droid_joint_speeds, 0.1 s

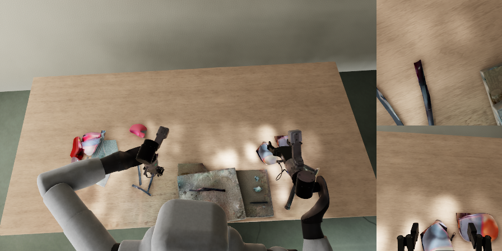R joints -17 39 16 -119 42 48 -1, 465 -349 194, 83 10 -55, 14 -99 2, 71. L joints -79 47 103 -103 -148 43 64, 358 178 74, 1 1 -100, -26 -96 -1, 25. Camera -5 0 1304, 44 3 -90, 4 -100 -1

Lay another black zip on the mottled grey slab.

[0.00, 0.00, 0.00, 0.00, 0.00, 0.00, 0.00, 0.00, 0.61, 0.13, -0.75, 0.00, 0.00, 0.07, 0.46, 0.66]
